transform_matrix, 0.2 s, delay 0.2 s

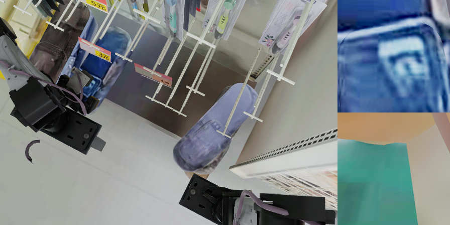R 267 -514 797, 83 -2 -56, -4 -100 -2, 94. L 139 330 80, 50 -16 -85, -20 -98 7, 93. Camera -11 -84 1477, 16 8 -98, 46 -89 0
right matrix: 0.560 -0.043 0.827 0.267 -0.044 -0.999 -0.022 -0.514 0.827 -0.024 -0.562 0.797; gripper: 0.094
left matrix: 0.844 -0.197 0.499 0.139 -0.134 -0.978 -0.159 0.330 0.520 0.067 -0.852 0.080; gripper: 0.093

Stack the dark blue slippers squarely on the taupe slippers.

right matrix: 0.560 -0.043 0.827 0.267 -0.044 -0.999 -0.022 -0.514 0.827 -0.024 -0.561 0.797
left matrix: 0.858 -0.134 0.496 0.140 -0.094 -0.990 -0.106 0.332 0.505 0.044 -0.862 0.080; gripper: 0.094
